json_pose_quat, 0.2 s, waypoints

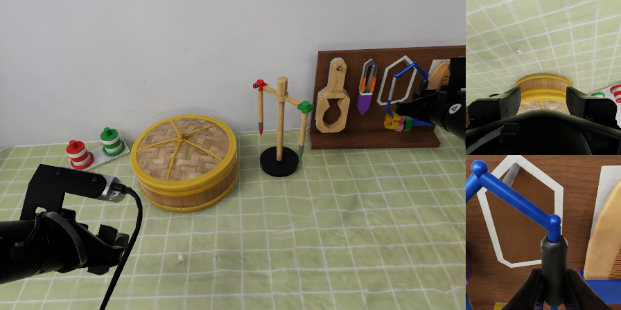R 541 -318 155, 93 -4 -37, -4 -100 0, 13. L 266 225 153, 58 -18 -79, 29 96 -1, 59. Camera 18 20 539, 71 4 -70, -1 -100 -7
{"right": {"position": [0.541, -0.318, 0.155], "rotation": [0.011, 0.828, -0.018, 0.560], "gripper": 0.013}, "left": {"position": [0.266, 0.225, 0.153], "rotation": [0.316, 0.139, 0.937, -0.050], "gripper": 0.059}}

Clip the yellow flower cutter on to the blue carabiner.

{"right": {"position": [0.545, -0.320, 0.158], "rotation": [0.012, 0.824, -0.017, 0.567], "gripper": 0.000}, "left": {"position": [0.266, 0.225, 0.154], "rotation": [0.317, 0.139, 0.937, -0.050], "gripper": 0.060}}
